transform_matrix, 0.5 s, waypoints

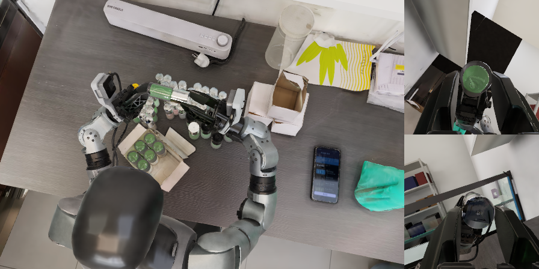R 302 -17 298, 17 93 32, 93 -5 -36, 29. L 304 69 297, 36 -65 67, -86 4 50, 29. Camera 81 -98 975, 22 5 -97, 23 -97 0
right matrix: 0.324 0.930 0.174 0.302 -0.361 -0.048 0.931 -0.017 0.874 -0.365 0.320 0.298; gripper: 0.029
left matrix: 0.357 -0.862 0.359 0.304 0.757 0.041 -0.653 0.069 0.548 0.505 0.667 0.297; gripper: 0.029

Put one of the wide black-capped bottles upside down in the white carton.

right matrix: 0.315 0.935 0.165 0.305 -0.251 -0.085 0.964 -0.047 0.915 -0.345 0.208 0.288; gripper: 0.044
left matrix: 0.360 -0.892 0.273 0.289 0.621 0.011 -0.783 0.084 0.696 0.452 0.558 0.286; gripper: 0.009
